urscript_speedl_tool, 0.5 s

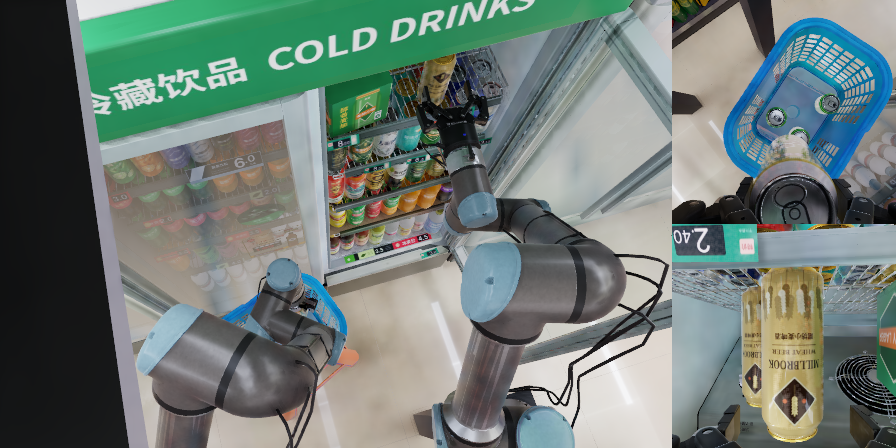R 240 982 673, -15 0 99, -99 0 -15, 88. L -116 1436 282, 0 100 -1, -93 0 37, 67. Camera 1302, 0 94 34, 100 0 0

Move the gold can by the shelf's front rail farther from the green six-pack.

speedl(in_tool([0.000, 0.000, 0.000, 0.00, 0.00, 0.00]), a=5) # right
rq_move(0) # right
speedl(in_tool([-0.162, -0.058, -0.212, 0.01, 0.00, 0.20]), a=5) # left
rq_move(124) # left
